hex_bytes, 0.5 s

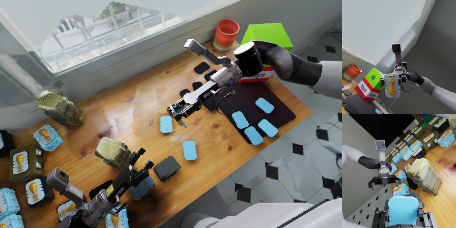R 23 488 240, -81 28 -51, -21 67 71, 50. L -67 515 112, 67 -26 70, 39 -68 -62, 70. Camera 772, 1 90 43, 100 -1 0

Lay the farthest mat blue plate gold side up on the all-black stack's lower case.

8996E79828E792C83E98C80D7F09007D18EE76E01C
